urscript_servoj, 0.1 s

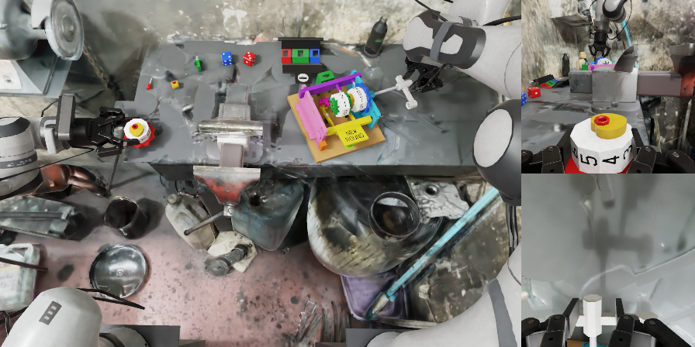R joints -15 40 6 -92 2 137 56, 711 -416 85, 10 6 -99, -93 -36 -12, 42. L joints 70 72 -46 -99 -28 109 134, 558 332 62, 11 -99 -10, -99 -11 0, 63. Camera 72 -2 922, 39 0 -92, 2 -100 1
servoj([-0.2555, 0.6975, 0.0962, -1.6064, 0.0262, 2.3897, 0.9801]) # right
rq_move(134) # right
servoj([1.2299, 1.2479, -0.8027, -1.7274, -0.4819, 1.8954, 2.3467]) # left
rq_move(74) # left

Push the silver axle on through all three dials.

servoj([-0.2520, 0.7261, 0.0959, -1.5780, 0.0210, 2.3962, 0.9750]) # right
rq_move(133) # right
rq_move(191) # left
